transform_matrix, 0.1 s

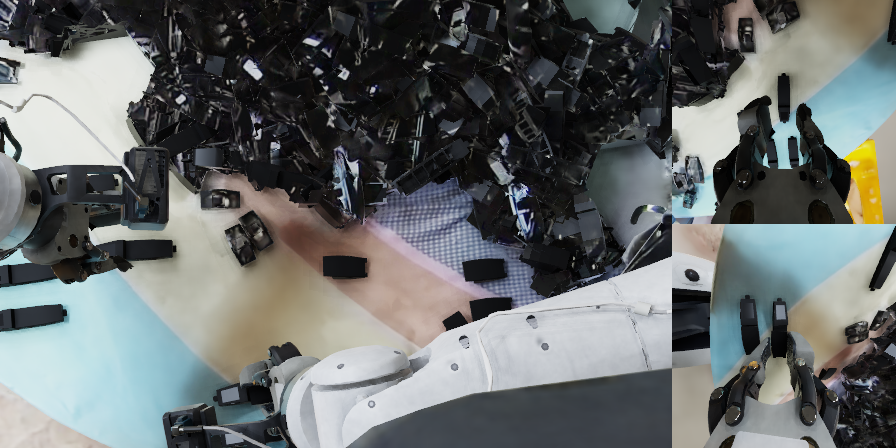R 266 97 28, 22 35 -91, 97 6 26, 22. L 429 223 46, -4 -42 -91, -100 9 0, 31. Camera 173 47 990, 25 -4 -97, -15 -99 0
right matrix: -0.139 0.965 0.221 0.266 0.937 0.055 0.346 0.097 0.322 0.255 -0.912 0.028; gripper: 0.022
left matrix: -0.079 -0.996 -0.040 0.429 -0.904 0.089 -0.419 0.223 0.421 0.004 -0.907 0.046; gripper: 0.031

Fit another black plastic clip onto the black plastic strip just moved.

right matrix: -0.138 0.966 0.219 0.265 0.936 0.055 0.346 0.099 0.323 0.253 -0.912 0.024; gripper: 0.000
left matrix: -0.079 -0.996 -0.039 0.429 -0.904 0.088 -0.419 0.223 0.420 0.003 -0.907 0.046; gripper: 0.032
